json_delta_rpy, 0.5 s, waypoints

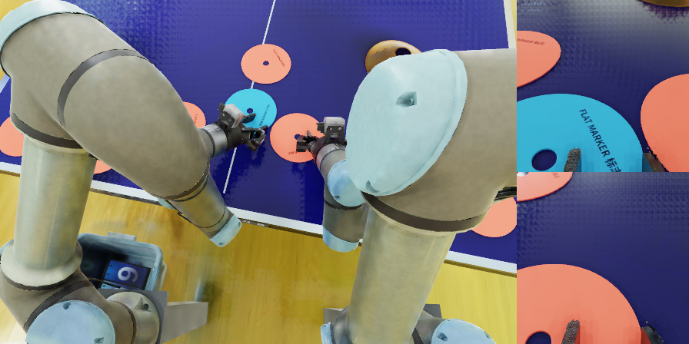R 489 -128 13, 72 6 -70, 6 -100 -3, 45. L 523 36 12, 62 -54 -57, -68 -74 -3, 45. Camera 79 -2 756, 37 4 -93, 4 -100 -2

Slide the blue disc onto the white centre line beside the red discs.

{"right": {"position": {"x": -2.3, "y": 7.7, "z": -1.0}, "rotation": {"roll": 0.1, "pitch": 0.2, "yaw": 0.8}, "grip": 0.51}, "left": {"position": {"x": 2.5, "y": 2.3, "z": -2.9}, "rotation": {"roll": 0.3, "pitch": 0.4, "yaw": 0.1}, "grip": 0.52}}
